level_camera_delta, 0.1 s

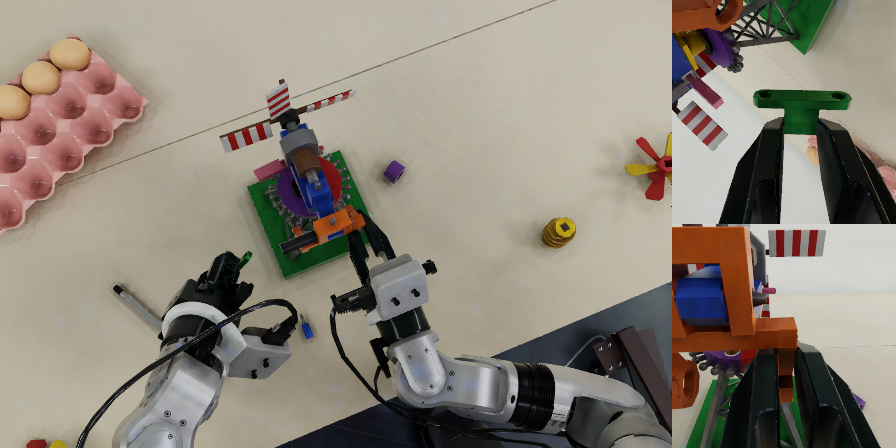R 22 695 204, -39 -4 92, 92 0 39, 8. L -115 692 157, 10 64 76, -61 64 -47, 17. Camera 829, 0 96 28, 100 0 0

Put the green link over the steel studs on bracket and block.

R500500500500500500492 L508479511519514506483
